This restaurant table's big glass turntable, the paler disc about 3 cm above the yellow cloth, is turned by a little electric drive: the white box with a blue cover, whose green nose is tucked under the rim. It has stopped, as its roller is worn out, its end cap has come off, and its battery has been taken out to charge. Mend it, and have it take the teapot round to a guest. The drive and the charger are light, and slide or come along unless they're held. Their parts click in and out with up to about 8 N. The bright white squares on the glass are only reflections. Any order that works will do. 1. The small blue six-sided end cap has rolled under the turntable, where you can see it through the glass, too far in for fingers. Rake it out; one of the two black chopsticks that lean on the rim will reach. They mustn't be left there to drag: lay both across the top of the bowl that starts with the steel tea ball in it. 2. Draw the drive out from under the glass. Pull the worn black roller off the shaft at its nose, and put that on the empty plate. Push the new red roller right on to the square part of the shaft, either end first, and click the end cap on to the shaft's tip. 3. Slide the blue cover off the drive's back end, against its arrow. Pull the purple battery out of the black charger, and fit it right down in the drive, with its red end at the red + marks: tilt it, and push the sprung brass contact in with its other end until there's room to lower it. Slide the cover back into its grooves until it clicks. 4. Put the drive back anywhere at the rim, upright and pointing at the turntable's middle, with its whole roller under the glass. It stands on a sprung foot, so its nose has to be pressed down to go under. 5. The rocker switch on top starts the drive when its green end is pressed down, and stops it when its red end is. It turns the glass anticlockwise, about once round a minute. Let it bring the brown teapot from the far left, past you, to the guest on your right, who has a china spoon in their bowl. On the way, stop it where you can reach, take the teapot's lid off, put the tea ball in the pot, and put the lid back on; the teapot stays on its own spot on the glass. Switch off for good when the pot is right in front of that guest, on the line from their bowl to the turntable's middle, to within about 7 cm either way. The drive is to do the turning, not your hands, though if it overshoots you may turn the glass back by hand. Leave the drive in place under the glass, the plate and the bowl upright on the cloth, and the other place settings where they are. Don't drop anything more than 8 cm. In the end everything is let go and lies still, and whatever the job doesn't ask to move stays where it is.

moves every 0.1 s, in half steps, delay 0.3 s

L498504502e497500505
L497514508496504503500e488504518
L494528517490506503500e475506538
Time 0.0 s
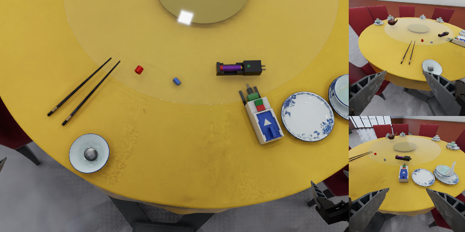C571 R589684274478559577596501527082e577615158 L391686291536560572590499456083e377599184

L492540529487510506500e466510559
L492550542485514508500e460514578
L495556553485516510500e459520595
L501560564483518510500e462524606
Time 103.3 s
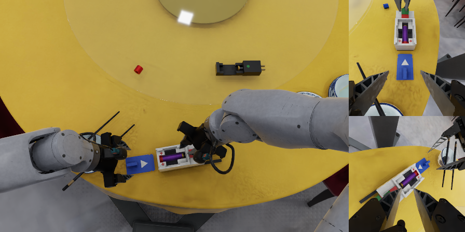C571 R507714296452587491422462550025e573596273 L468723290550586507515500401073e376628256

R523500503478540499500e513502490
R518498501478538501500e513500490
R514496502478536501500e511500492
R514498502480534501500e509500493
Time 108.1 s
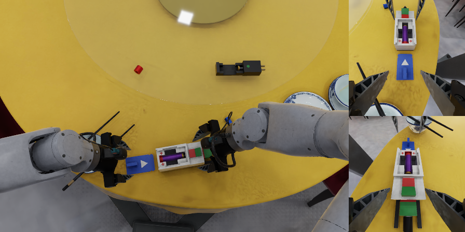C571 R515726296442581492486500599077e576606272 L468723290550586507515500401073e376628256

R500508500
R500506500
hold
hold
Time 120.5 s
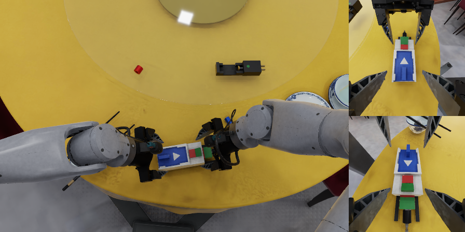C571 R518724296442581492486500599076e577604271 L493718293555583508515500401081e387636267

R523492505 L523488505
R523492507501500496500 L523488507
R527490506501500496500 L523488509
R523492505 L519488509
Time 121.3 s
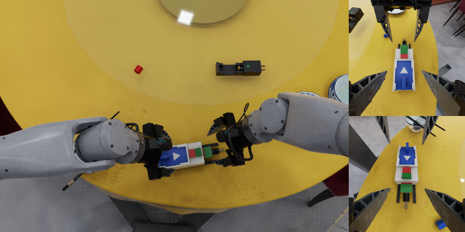C571 R526719298445583492486500599076e580599268 L499713294555583508514500401081e391637270

R504498501 L519502507502500498500
L519500505
L517500504499500496500
L517500504
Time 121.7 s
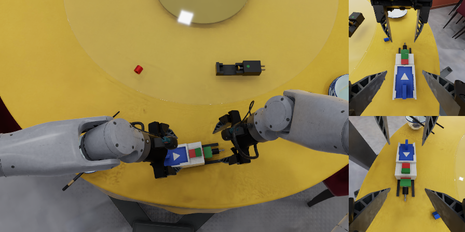C571 R529718299447584493486500599076e581597267 L503713295558581509515500401081e393638272

L515502504500500498500
L513502504502500498500
L511500505
L511500505500500498500
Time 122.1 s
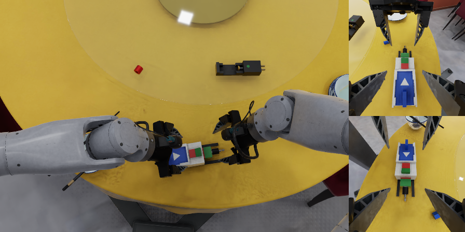C571 R529718299447585493486500599076e581597267 L506713295560580509514500401081e395639273

L511500505
L508502503500500498500
L508500501
L508500503502500498500
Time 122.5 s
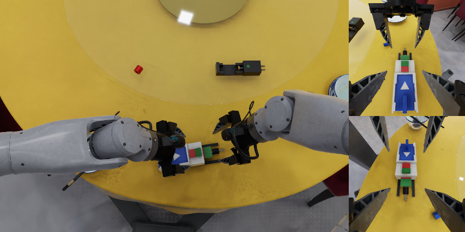C571 R529718299447585493486500599076e581597267 L509713296561579509514500401081e396639274

L509500505
L508502503
L508502503500500498500
L508500503
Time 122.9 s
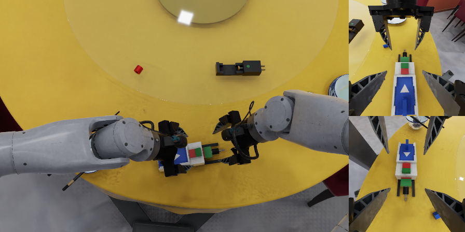C571 R530718299447585493486500599076e581597267 L510713296562578509514500401081e397640274

L509500505
L508500503500500498500
L508500503
L506500503
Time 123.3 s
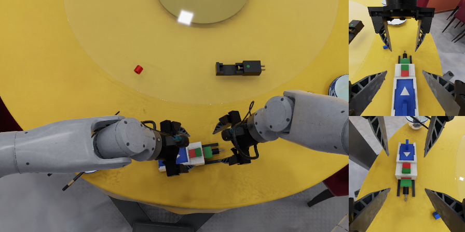C571 R530718299447585493486500599076e581597267 L512713296563578509514500401081e398640275

L505500503
hold
hold
hold
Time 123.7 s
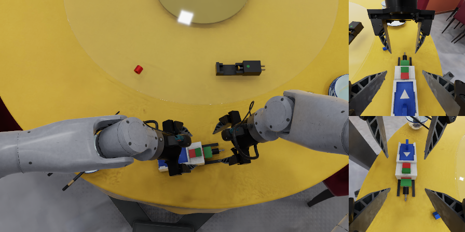C571 R530718299447585493486500599076e581597267 L513713296563577509514500401081e399641275

L501528504500498498500e506512497
L500582502e517528494
L495602495e523534493
L494562489e514520496
L499518496
hold
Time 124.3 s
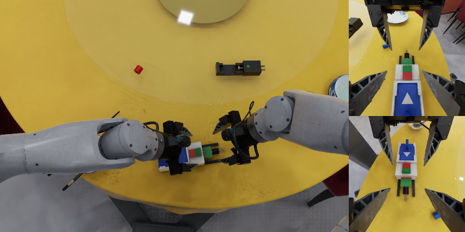C571 R530718299447585493486500599076e581597267 L513722297564576510515500401081e401644275

hold
hold
hold
L500500498502500500468
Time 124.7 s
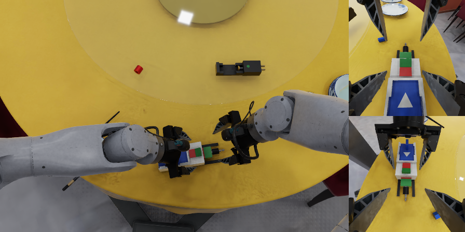C571 R530718299447585493486500599076e581597267 L513727297564576509515500401081e402646274

L500500500502500500468
L500500498500502500480
L500500500500500500488
L498500500500500500488
L498500500500500500488
